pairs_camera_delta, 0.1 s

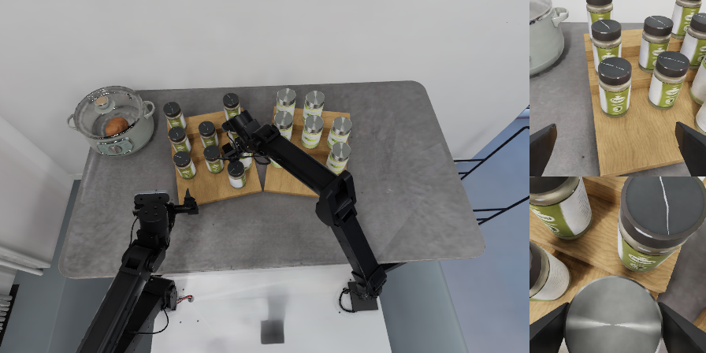R -83 -101 1009, -33 -1 95, 81 -52 27, 65. L -268 48 862, -4 -59 81, 100 -5 2, 88. Camera 976, 0 -46 -89

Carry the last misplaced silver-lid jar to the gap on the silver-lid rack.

R: position x=+1 y=-7 z=-14 rotation rx=+0.2 ry=+0.3 rz=+0.0 grip=-41 | L: rotation rx=-0.1 ry=+0.0 rz=+0.0 grip=+1
